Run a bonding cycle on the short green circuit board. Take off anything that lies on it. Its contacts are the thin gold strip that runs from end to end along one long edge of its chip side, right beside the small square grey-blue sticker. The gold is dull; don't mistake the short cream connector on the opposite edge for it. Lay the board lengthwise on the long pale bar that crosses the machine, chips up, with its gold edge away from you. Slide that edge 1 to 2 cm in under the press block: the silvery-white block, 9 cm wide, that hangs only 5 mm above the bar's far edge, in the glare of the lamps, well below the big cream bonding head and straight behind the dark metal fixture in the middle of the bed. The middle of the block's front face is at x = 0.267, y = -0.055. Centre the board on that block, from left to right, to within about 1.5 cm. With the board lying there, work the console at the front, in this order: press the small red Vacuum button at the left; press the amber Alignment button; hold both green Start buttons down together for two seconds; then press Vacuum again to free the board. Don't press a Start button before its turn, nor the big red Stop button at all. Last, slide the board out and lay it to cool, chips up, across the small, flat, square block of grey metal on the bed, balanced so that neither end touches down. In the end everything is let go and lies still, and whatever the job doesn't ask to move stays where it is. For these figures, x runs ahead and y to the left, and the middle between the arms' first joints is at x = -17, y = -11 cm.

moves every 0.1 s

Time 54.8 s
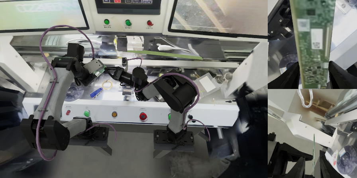C561 R462660367409492541509592539019 L445666358510592538569522430038

hold
hold
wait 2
R501499500500500500481
R501496499501500501481
R501496499501500501494
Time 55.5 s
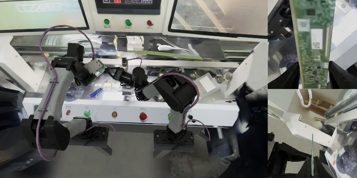C561 R463660367409492541509592538002 L445666358510592538569522430038

R501496499
R501496499 L500500500500500500519
R501496499 L500500500500500500519
R501496499 L500500500500500500513
R501496499
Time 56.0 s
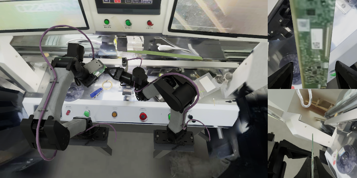C561 R463660367409492541509592538002 L445666358510592538569522430055

R501496499
R501496499
R501497499 L499491496
R501497499 L498482492
R501497499 L488477483
R501497499 L479476475
R501497499 L476484472
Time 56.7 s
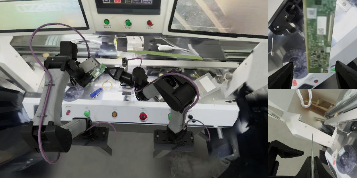C561 R463660367409492541509592538002 L440659354509591540570523432055

R508499502498504501498 L475493469498501500460
R516501505495508502498 L475500469497501499460
R523503508492512502498 L471504468497500499463
R520500507494511502498 L483505475497503499483
R521499510493512502498 L488517478496500498500
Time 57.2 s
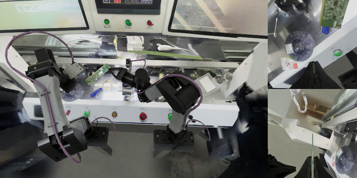C561 R467661368412493547510594532002 L427658345505591540574523437000

R524503511492514502498 L488527479495496496500
R528507512490515502499 L483533478495490496500
R530511513488517502498 L481534481497487497500
R531511514488518502499 L482535486498487497500
R529510513488517502499 L482532490499487498500
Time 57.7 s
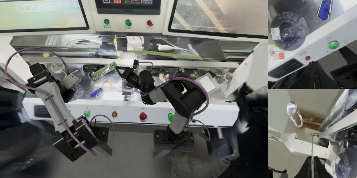C561 R477662372422496562511597521002 L420671336504594534585515449000

R530511513489517502499 L481532491499486498500
R532512514488518503499 L479533491500485499500
R531514513489517502499 L480533491500485499500
R532514513489518503499 L479534491500484498500
R532513512489518503499 L478534491499483498500
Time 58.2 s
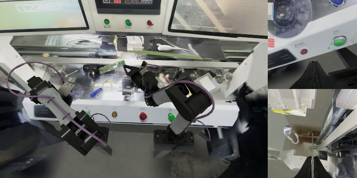C561 R487664376435500576509599508002 L413684331500595531594511467000

R531513511490518503499 L478533491499483498500
R532512511490518503499 L478535490499483498500
R533513512490519503499 L477536489499482499500
R533514512490518503499 L478534489499482499500
R534520515490519503499 L479536491499484500500
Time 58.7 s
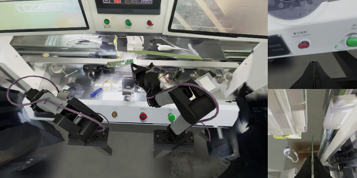C561 R497666380451503587503600498002 L406699327499596528599505488000

R536525518490519503499 L480539492499485501500
R528524514492515502499 L485530494499489501500
R520531516493511501499 L488528497500493502500
R512531516495507500499 L489526499500495504500
R508524513497505500499 L494523498500496503500
